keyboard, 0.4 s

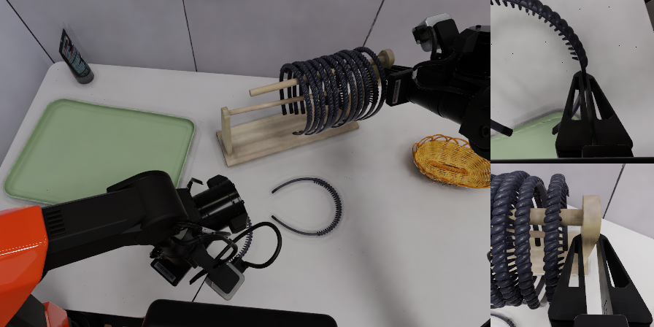R 261 442 408, -27 51 82, 95 0 32, 11. L -91 579 103, 1 100 -2, -61 -1 -79, 2. Camera 657, 0 89 45, 100 0 0

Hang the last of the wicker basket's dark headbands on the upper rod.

R> x11 L> d6 r14 w6 q3 l4 x2
